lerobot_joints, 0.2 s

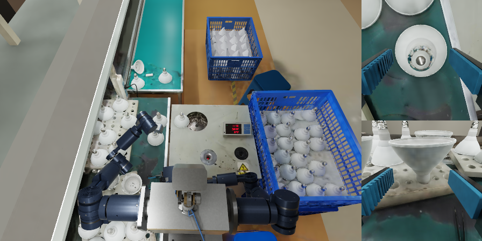R joints 133 -96 -12 79 11 1 -146, 185 214 169, -10 98 -19, 99 10 -1, 60. L joints -135 -94 135 -85 -23 106 -34, 535 223 177, 24 -7 -97, -29 -96 0, 63. Camera -137 19 1407, 52 2 -85, 2 -100 0
{"right_j1.pos": 133.3, "right_j2.pos": -96.0, "right_j3.pos": -12.1, "right_j4.pos": 79.1, "right_j5.pos": 11.2, "right_j6.pos": 1.4, "right_j7.pos": -146.0, "right_grip.pos": 65, "left_j1.pos": -135.2, "left_j2.pos": -94.4, "left_j3.pos": 135.4, "left_j4.pos": -84.8, "left_j5.pos": -23.0, "left_j6.pos": 106.3, "left_j7.pos": -34.0, "left_grip.pos": 69}

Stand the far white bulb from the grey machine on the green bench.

{"right_j1.pos": 133.3, "right_j2.pos": -96.0, "right_j3.pos": -12.1, "right_j4.pos": 79.1, "right_j5.pos": 11.2, "right_j6.pos": 1.4, "right_j7.pos": -146.0, "right_grip.pos": 64, "left_j1.pos": -136.3, "left_j2.pos": -94.5, "left_j3.pos": 135.0, "left_j4.pos": -85.8, "left_j5.pos": -23.7, "left_j6.pos": 108.2, "left_j7.pos": -34.3, "left_grip.pos": 68}
